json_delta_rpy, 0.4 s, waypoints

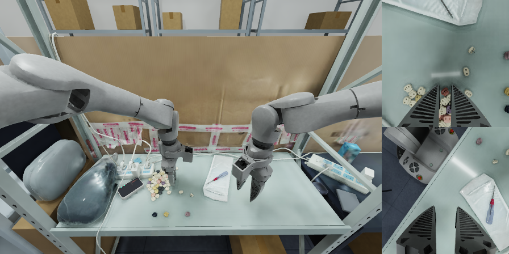R 406 -187 97, 0 0 -100, 83 56 0, 50. L 522 107 16, 0 0 -100, -100 8 0, 25. Base. Camera 49 26 629, 84 0 -55, -1 -100 0

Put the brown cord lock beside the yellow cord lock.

{"right": {"position": {"x": 0.1, "y": 0.2, "z": -0.6}, "rotation": {"roll": 0.2, "pitch": -0.5, "yaw": -0.5}}, "left": {"position": {"x": 0.0, "y": 0.0, "z": 2.0}, "rotation": {"roll": 0.2, "pitch": -0.2, "yaw": 0.1}, "grip": 0.09}}
